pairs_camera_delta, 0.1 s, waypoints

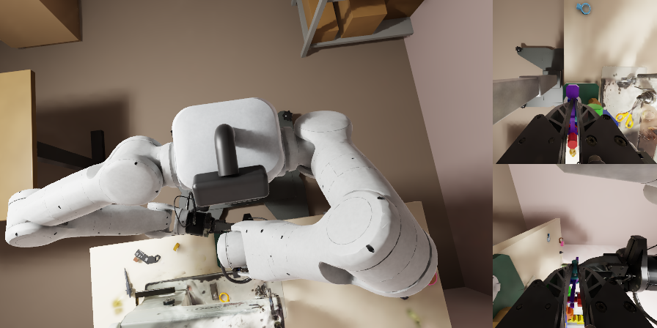R -18 198 876, 99 11 -1, 1 -18 -98, 10. L 24 226 860, 10 18 98, 15 97 -19, 7. Camera 1047, 0 -16 -99

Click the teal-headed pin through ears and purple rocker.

R: position x=+0 y=+9 z=-2 rotation rx=-0.7 ry=+0.0 rz=+0.5 grip=-10 | L: position x=-1 y=-1 z=+0 rotation rx=+0.5 ry=-0.2 rz=-0.5 grip=-7
